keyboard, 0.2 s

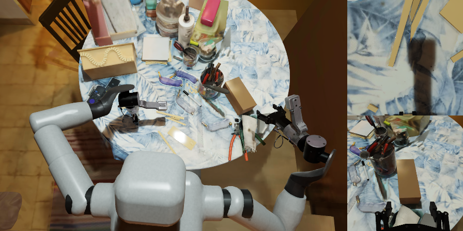R 392 937 310, -30 60 74, 93 3 36, 71. L -185 1165 349, 0 100 -1, 6 -1 -100, 17. Camera 1177, 0 96 29, 100 0 0

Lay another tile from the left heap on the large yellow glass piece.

L> d10 r20 s5 e2 x17
